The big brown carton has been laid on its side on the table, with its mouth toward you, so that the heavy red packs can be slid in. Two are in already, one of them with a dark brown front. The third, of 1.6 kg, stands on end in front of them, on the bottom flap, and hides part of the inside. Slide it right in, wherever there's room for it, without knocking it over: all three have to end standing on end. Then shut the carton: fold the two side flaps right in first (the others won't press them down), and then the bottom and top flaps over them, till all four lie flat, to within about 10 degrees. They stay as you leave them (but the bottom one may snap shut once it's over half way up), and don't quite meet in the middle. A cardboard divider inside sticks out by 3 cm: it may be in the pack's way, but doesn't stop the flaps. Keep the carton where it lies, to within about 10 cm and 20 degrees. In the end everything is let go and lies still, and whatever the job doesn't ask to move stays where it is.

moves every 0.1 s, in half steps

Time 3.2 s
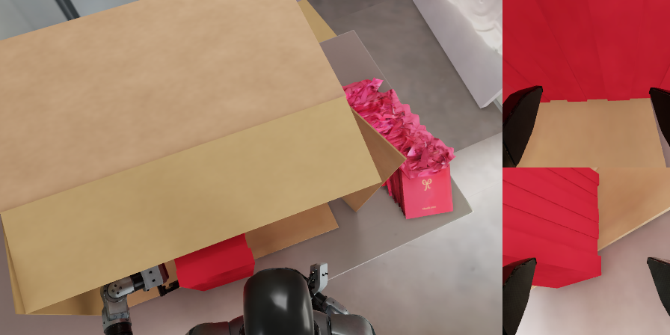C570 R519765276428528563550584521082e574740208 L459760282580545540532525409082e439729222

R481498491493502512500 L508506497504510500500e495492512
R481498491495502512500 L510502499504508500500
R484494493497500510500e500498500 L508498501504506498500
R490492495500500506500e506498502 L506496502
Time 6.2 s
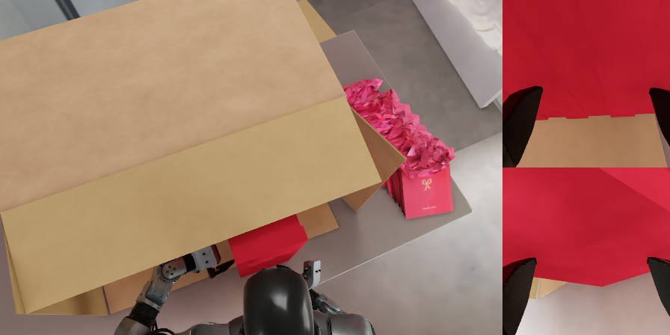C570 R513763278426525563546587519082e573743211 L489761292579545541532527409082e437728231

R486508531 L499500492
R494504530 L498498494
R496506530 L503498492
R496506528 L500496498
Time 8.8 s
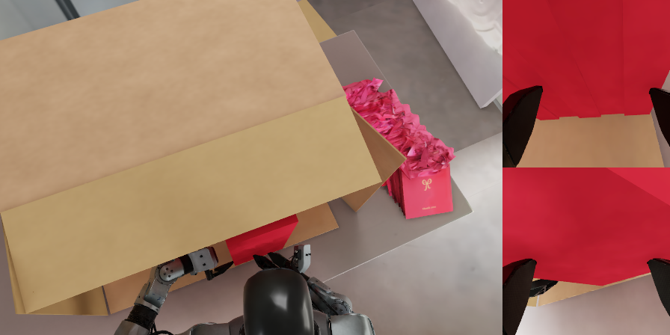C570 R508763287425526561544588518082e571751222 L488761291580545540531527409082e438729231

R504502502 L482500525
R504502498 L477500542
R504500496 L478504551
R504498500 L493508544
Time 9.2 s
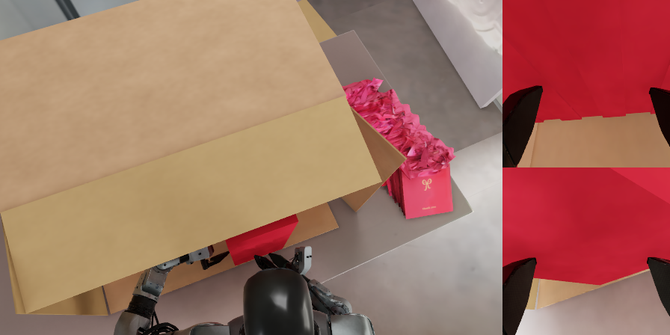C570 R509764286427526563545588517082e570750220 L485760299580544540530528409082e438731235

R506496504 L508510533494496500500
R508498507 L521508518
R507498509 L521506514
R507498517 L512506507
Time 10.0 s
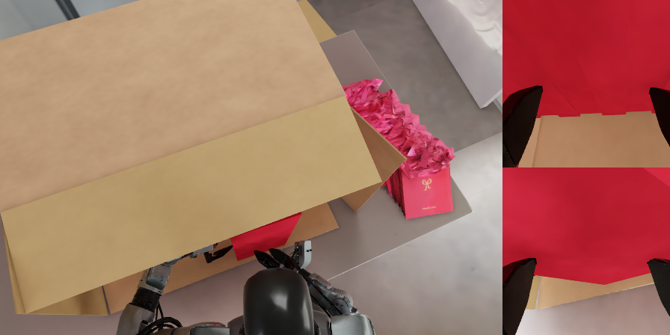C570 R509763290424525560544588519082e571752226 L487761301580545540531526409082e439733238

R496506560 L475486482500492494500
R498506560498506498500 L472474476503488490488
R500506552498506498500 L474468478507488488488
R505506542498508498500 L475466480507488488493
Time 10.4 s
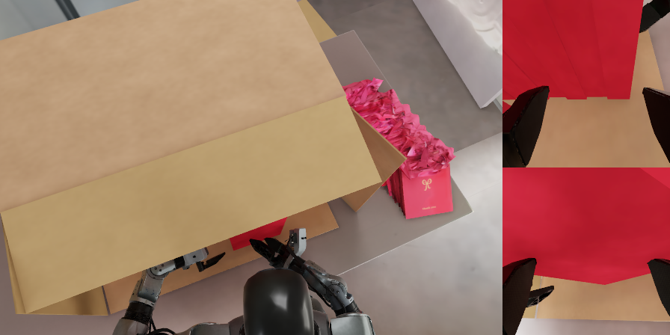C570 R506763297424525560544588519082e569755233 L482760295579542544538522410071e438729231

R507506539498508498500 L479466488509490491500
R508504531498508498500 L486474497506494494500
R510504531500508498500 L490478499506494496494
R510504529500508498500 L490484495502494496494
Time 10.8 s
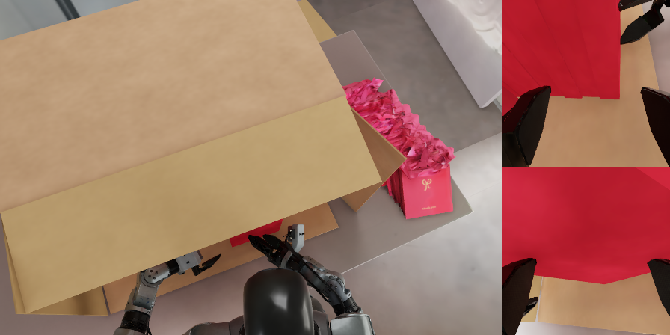C570 R505763299423525559543588518082e568756236 L479757293579538548543523413067e438727226

R510502531500508498500 L488488493500494496500
R510502529500508498500 L490486495502496496500
R510502529500508498500 L490488493502496496500
R510502529502508498500 L490490493502496494500
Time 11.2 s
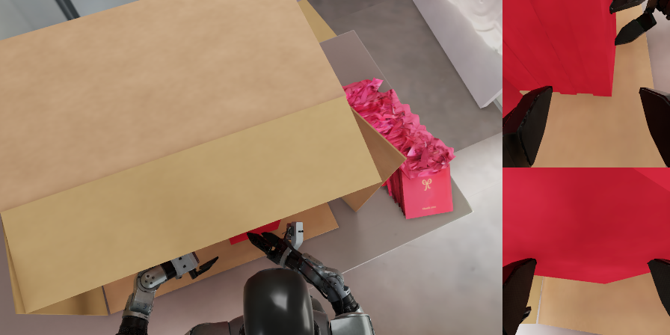C570 R504763301423525559543589518082e567756238 L478755291578537550545523414066e438726224

R510502529502510498500 L490490495502496494500
R512502527500510496500 L494492498
R514502523500508496500 L494496502
R513500521502508498500
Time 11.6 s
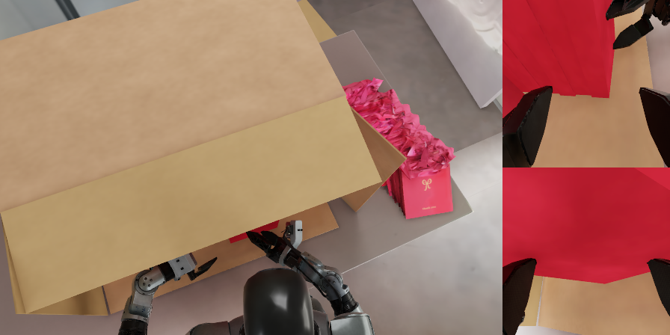C570 R504763301423525559543589517082e567756238 L477754291578535551546523414066e438726222

R513500521502508498500
R515500521502508496500
R513500519502508498500
R513498519502508498500
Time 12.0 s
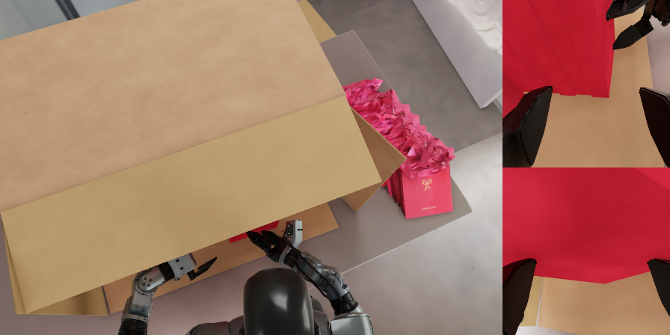C570 R504763302423525559543589517082e567756239 L477754291578535552546523414066e438726222

R513498517502508498500
R513498517502508498500
R513498517502508498500
R513498517502508498500
R513498517502508498500
R513498517502506498500
R513498517502506498500
R511498517502508500500
R511498517502508498500
R506498529505508492500 L488480493502492494493
R503498540509510487500 L477458488505484488493
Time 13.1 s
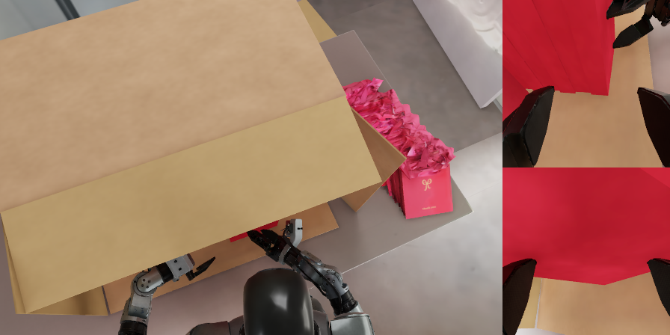C570 R504763304425526561544588517082e566756240 L475753290577533554550521416062e439725220

R498500550511510481500 L467434486511478485486
R491504547510508477500 L463418487515478483489
R487506537508506478500 L467426490515480485494
R487506537508506478500 L467426488515480485488
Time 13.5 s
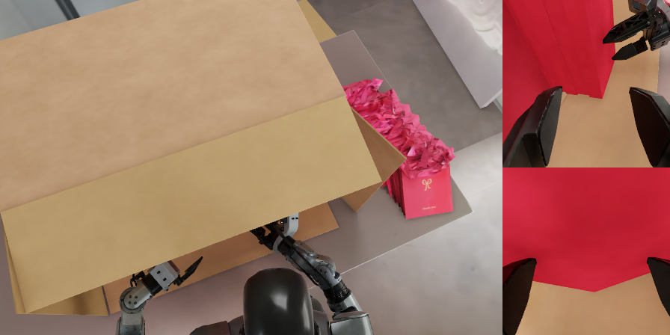C570 R503763312431530566555581520082e563757247 L468742287571522567564520426048e442722211

R487506539510506479500 L465426485513478485489
R489506539510506479500 L467434486511480485494
R491506539510504479500 L467432484511480485488
R489506539510504479500 L463430481513478483489
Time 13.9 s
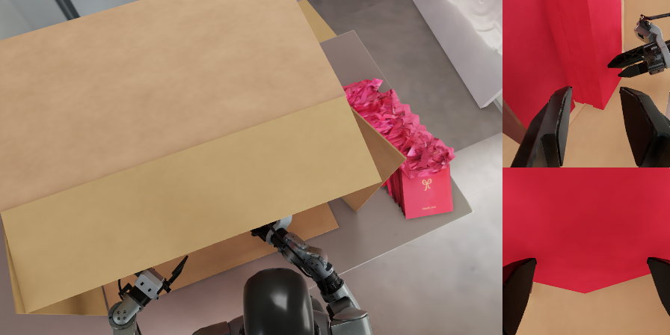C570 R500763318436534569564573523082e560756253 L462731284562511578576517438033e447720204

R489506537507504480500 L467436484511480485494
R489506537507504480500 L467434484511480485489
R489504539508502478500 L463432481511478483489
R491504535507502480500 L465436481511480485494
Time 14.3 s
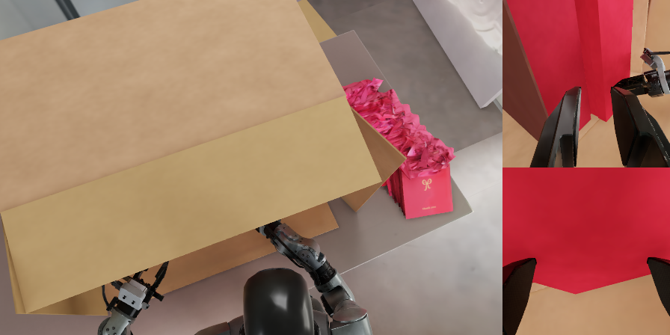C570 R498763324441537572571565525082e556754259 L455719281550499587586513450021e451718199

R491504537509502481500 L467434484513480485492
R491504539509502481500 L465430481515478485492
R493504538509502481500 L471438484515480487495
R493502538507502482500 L471436484517480489494
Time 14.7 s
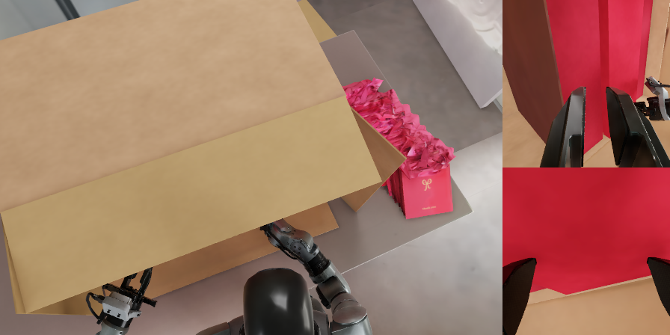C570 R496764330445539574577557527082e554752264 L450708278539487591592509462013e455716196

R491502539509502481500 L469432484519478489495
R493502536509502483500 L471442484517482491500
R496502528507502484500 L473440484519482489500e513510493
R496500522507502486500 L469434482521478489500e513512493
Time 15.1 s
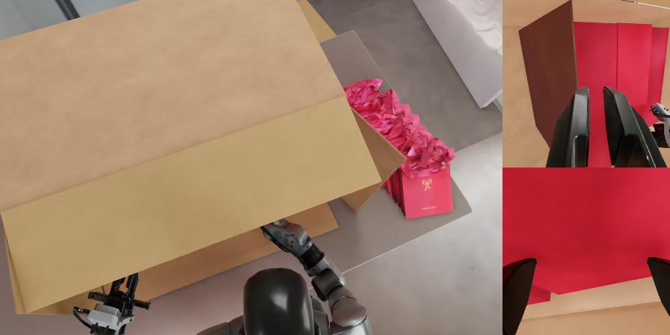C570 R494764335449540576582550528082e551750268 L445697275526473593597506475010e457715194

R499498518505502488500 L473442484519480491500
R516490501509500491494 L473440486517480491495
R531484486511498493494 L469432484519478489495
R529478484512498495500 L473442484515482491500
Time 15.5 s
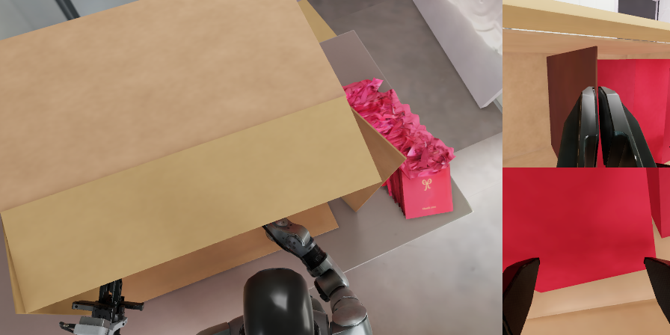C570 R499765335454540579585545527077e554750267 L440686273513461591599502487002e458717194

R522466470514490497486 L481448489510488495496e496506504
R533462458518490495487 L485450491506490496500e479534516
R542462453519490493493e547514461 L486450493504492498500
R538456451518488495487 L486456495498494500500
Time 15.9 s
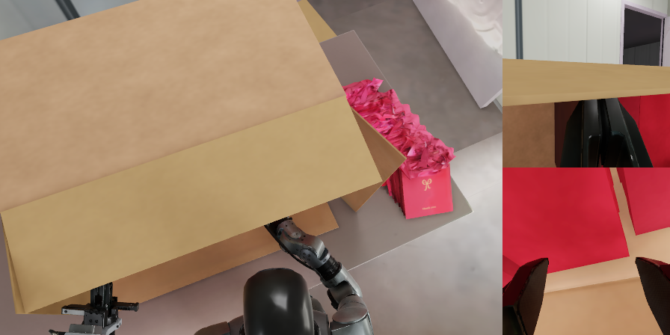C570 R507761329453536581586540532061e562752261 L439676271509455589600501490000e454722197

R546454453520490495487 L488460499496494500500
R549456455522490496493 L486464497496494500500
R545454455520490497487 L486480495494494500500
R549452459520492497488 L484492493494494498500
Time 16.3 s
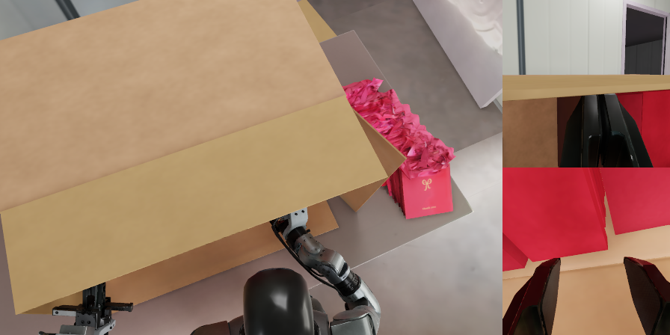C570 R518756321452529583586533539043e572752252 L438671271508457590600501492000e448725204

R551452462520494497494 L487496491
R554452468520494497491 L485516485494496500500
R560450472520496499491 L484534477492494499500
R564448477520498499495e540472445 L482548473490494501500
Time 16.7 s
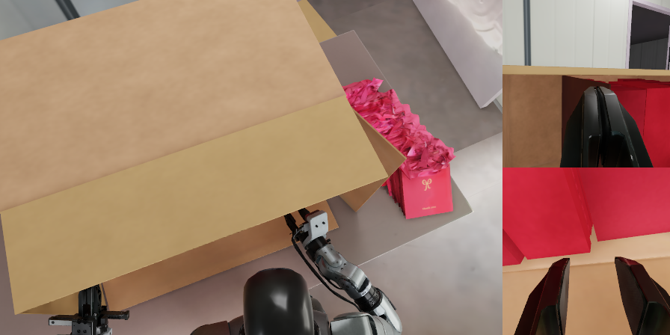C570 R529750315452522585586527542032e582748243 L435674267505458591600499495000e449727204

R539462485516498499500 L489534485492496501500e506524504
R541460487516498499491 L485540483488494501500e506524504
R553460484516498495491 L480552474486492501500
R570456479518500495495 L470566466482486499500
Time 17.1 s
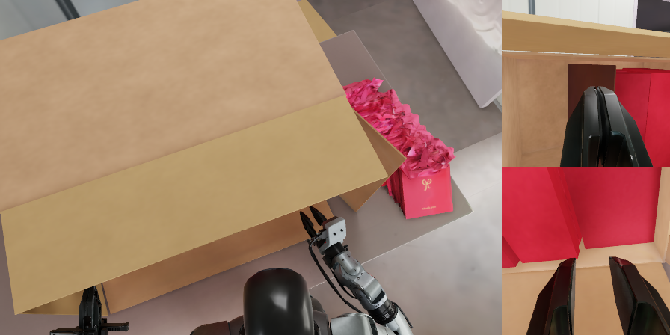C570 R539744312452516586587523544023e586744234 L433681262502463593600500498000e452732203

R545462487516498497500 L480546478488490501500
R545462489516498497491 L480546476486490501500
R553460484516498497491 L476554468484488501500
R570458479518500495495 L469568458480484499500
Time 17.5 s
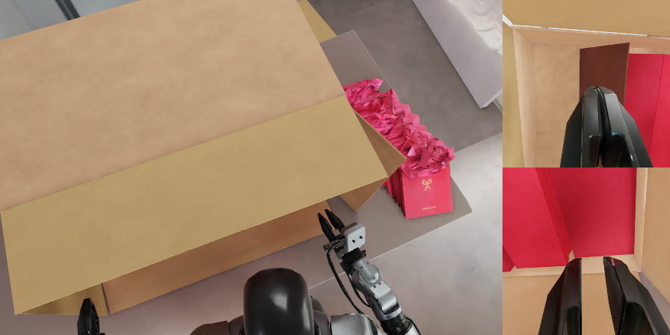C570 R548739309452508588587519545015e588738226 L429690256495469595600499505000e457736201

R549466488514500495500 L478548474484488499500
R551466490514500495494 L479540480486490499500e512508497
R553470486512500497494 L483536483488492499500e510508499
R559472484512502497500 L480538478488490499500
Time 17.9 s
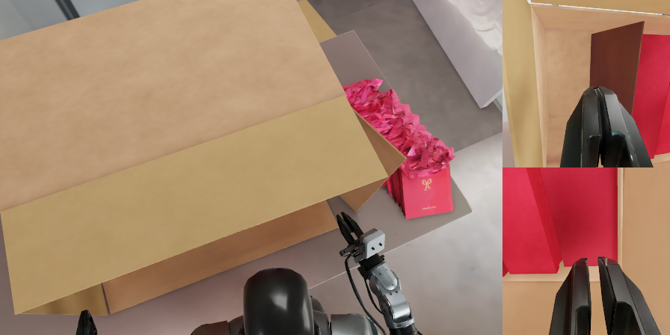C570 R557733306453501588588513546007e588734219 L426696252489475596599499511000e460738200

R551472486512502497500e502474476 L483532481490492499500
R535482491506500496500e505478484 L489522489492496501500
R529486494504500496494 L494512496
R525486494504500496494 L496506500
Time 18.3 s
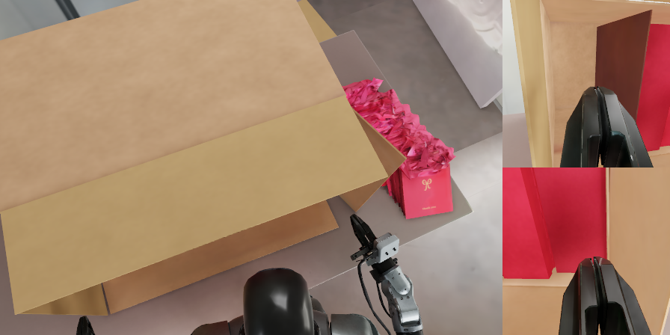C570 R563729304453497588588510547000e588732216 L425699250487478597599500513000e462738199

R527490494 L496506502
R523492494502500498500 L496506502
R520494495 L498506502
R518496495502500498500
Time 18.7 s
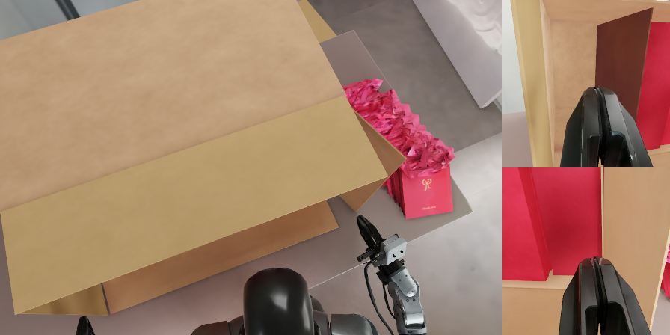C570 R566727303453495588588509547000e588731215 L424700250487479597599500513000e462738199

R518498495
R518496495502502496500
R518498495
R512500497
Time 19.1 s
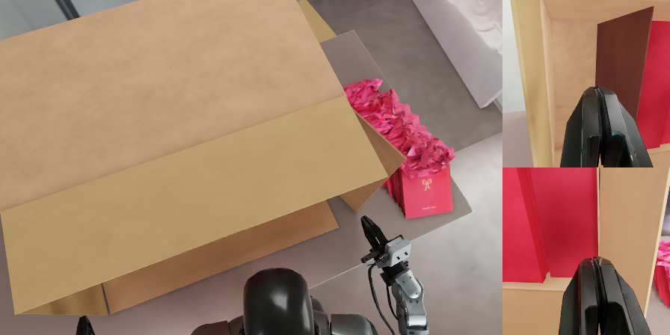C570 R568726303454493589588507546000e588731214 L424700250487479597599500513000e462738199

R508502499
R506504498
R506504498
R506504498
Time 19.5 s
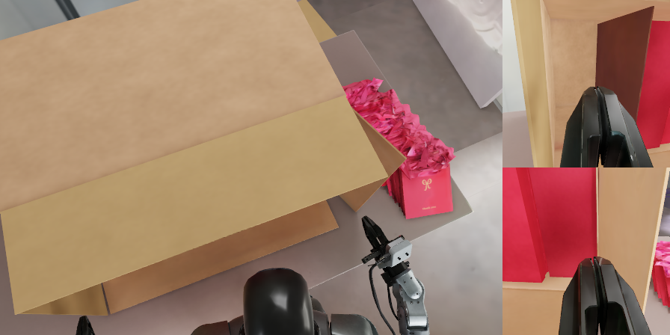C570 R568726303454493589588507546000e588731214 L424700250487479597599500513000e462738199

R504504500
R502504500
hold
hold
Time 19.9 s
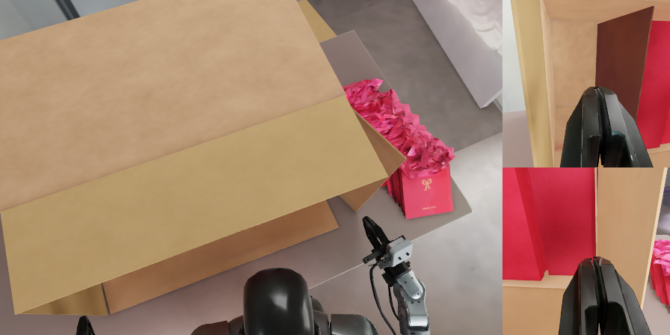C570 R569727303454494589589507546000e588731215 L424700250487479597599500513000e462738199

hold
R517492515504498500500 L476510492498494498500
R536482531508498501500 L453520483494488498500
R551474542510498503500 L432528475492482497500
R557474542512500503500 L426532473490480497500
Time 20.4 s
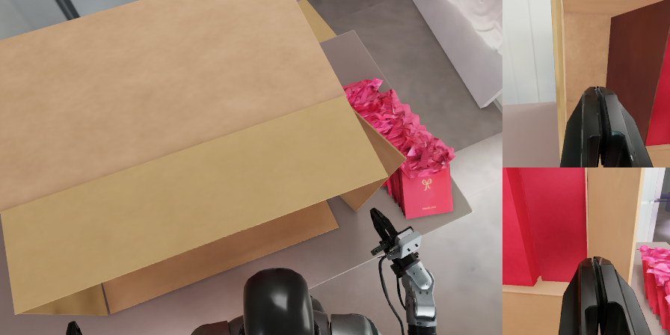C570 R574724308452491587587504548000e591731220 L417704247480483596598499520000e461737199

R557476542512500503500 L428532473490482497500
R559474544512500503500 L429534481488482497500
R559476548512500503500 L429534487488484497500
R551478542510500503500 L440530492490486499500
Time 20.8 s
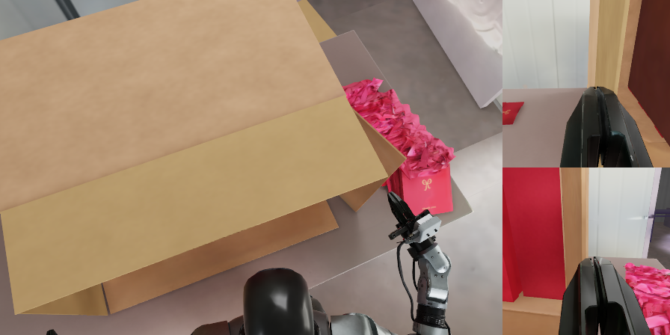C570 R584719316452483586587501549000e594732231 L404710244469490595595499531000e458735200

R535480545510500503500 L451532516490492499500
R516476549510500503500 L459536543490496497500
R507480541508500503500 L471526544492500497500
R485484541504500502500 L480528551492502497500
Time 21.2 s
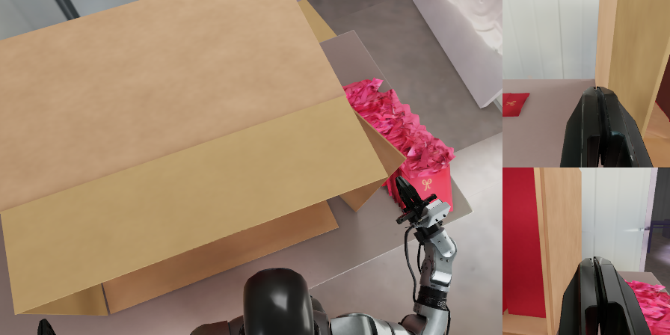C570 R587715324452477585587501550000e595732240 L398715249468496595595499532000e454735203

R466480548504500502500 L486530561492504499500
R463478545 L492524560494504500500
R457486537504500500500e489512535 L516524555494508500500
R450486530506500500500e486518531 L540526553494512500500
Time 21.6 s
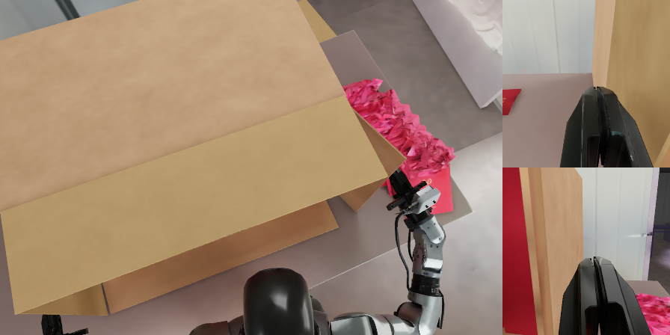C570 R581712331453474584587502550000e594733246 L398721259470501596596499530000e452737206

R452486521506498500500 L541522543496512500500
R454494501 L551518540496514500500
R453500485504498500500 L561518539498518500500
R448498476506498500500 L571518539498520500500
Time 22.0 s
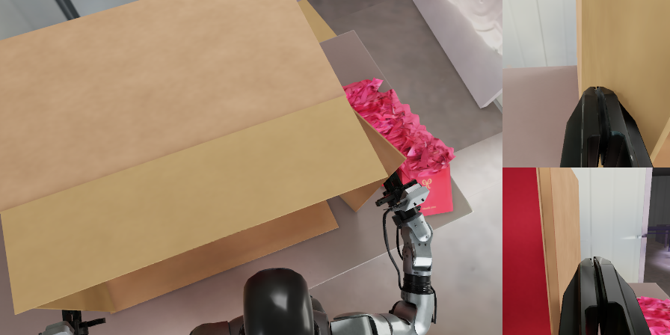C570 R577712332458472586589504545000e592736246 L406726265477505597597499523000e455741206

R428498465508488499500 L569520547498522502500
R417502460506484496500 L566522555498524502500
R417504462504484496500 L560524555498524500500
R412502466504482496500 L552526558496522502500
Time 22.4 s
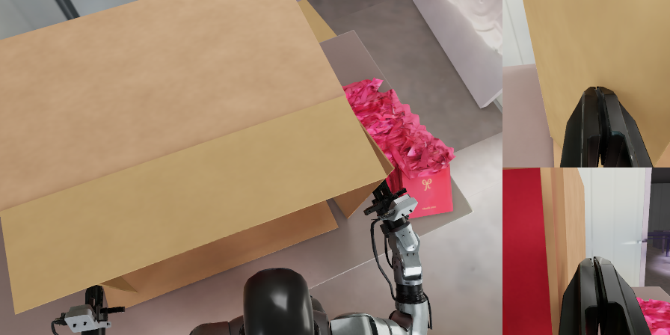C570 R570712327459468586590503544000e591738242 L417731273490507599600499510000e457744208

R404502467502480494500 L548528564494524502500
R410502471502480494500 L542524561494522504500
R402500475500478494500 L533524565496522504500
R397500480500476496500 L527524572496522506500
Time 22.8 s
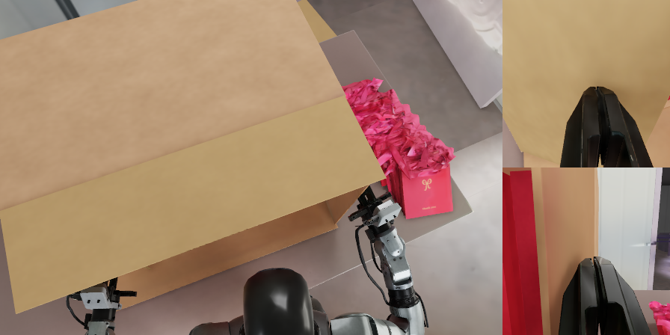C570 R559711324456468584588502547000e590740241 L424735284504510599600500496000e455746212

R407500483500478496500e486516521 L518520559496518504500
R405496489500478496500 L516522561496518504500
R392494494500476496500 L513522567496520506500
R404494491500476494500 L510514551498516506500
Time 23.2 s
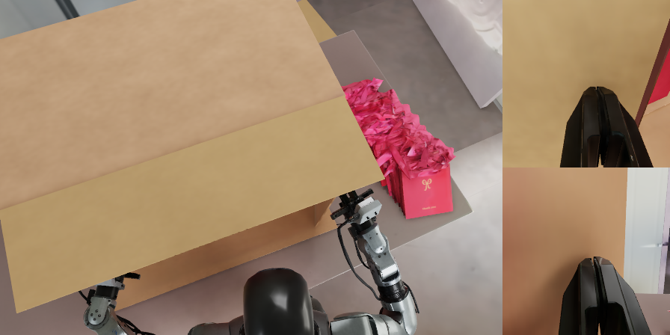C570 R549710325453468582587502550000e587742247 L426740295515514598599502485000e450746219

R406492497500476494500 L503510542496512504500
R401490507500476494500 L501506542496510504500
R394486520500474494500 L499502544496512506500
R405486531500478496500 L500504534496512506500
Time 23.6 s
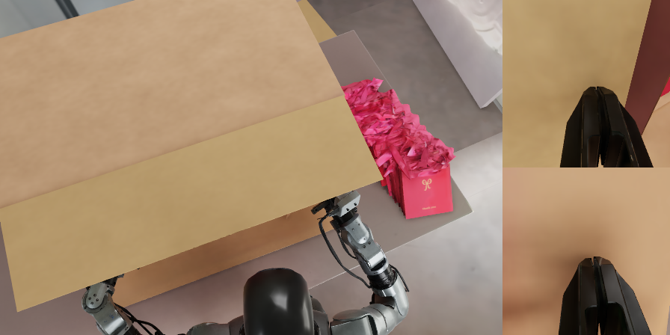C570 R536708329445468577581501558000e584742256 L426743301521519596598503478000e447744224

R417488538500482496500 L509508511495518508514
R425490541498484498500 L521512489493522512507
R500500500500500500500 L500500500500500500500
R500500500500500500500 L500500500500500500500
